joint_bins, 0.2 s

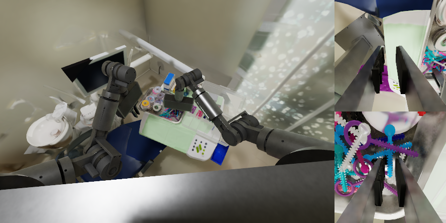R joints 138 -99 -97 -49 -10 98 43, 546 -105 25, 6 -2 -100, -27 -96 0, 12. L joints 45 117 -83 -74 11 126 -96, 478 132 159, -9 -15 -98, 86 -50 0, 14. Torso joints 370. Base. Head -5 58. Camera 64 -6 826, 53 -4 -85, -8 -100 -1

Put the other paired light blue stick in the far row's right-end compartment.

130 128 131 133 130 128 127 30 128 128 128 128 128 128 128 33 128 128 128 128 128 128
